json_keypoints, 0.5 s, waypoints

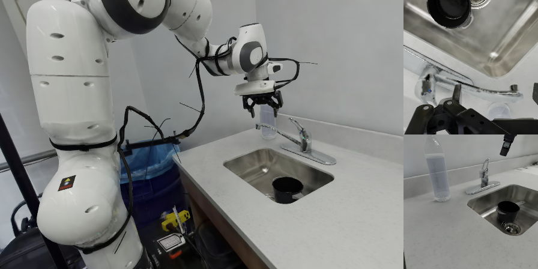R 632 178 198, 22 10 -97, -49 87 -2, 86. Camera 51 -413 440, 42 85 -33, 86 -48 -16
{"arm": {"points": [605.7, 165.5, 314.3, 658.2, 131.7, 198.9, 606.0, 224.2, 196.9]}}

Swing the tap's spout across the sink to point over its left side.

{"arm": {"points": [601.9, 163.8, 314.8, 655.1, 132.6, 198.6, 601.4, 226.3, 199.0]}}
